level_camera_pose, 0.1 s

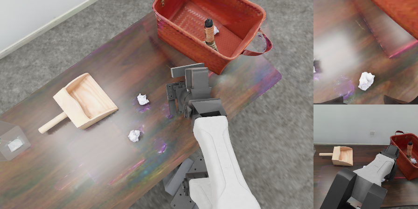R 99 681 172, -9 88 46, 98 1 19, 74. Camera 757, 0 97 25, 100 0 0
R525670293491588546598501519074

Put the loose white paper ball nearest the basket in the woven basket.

R525672294491588546598500519074
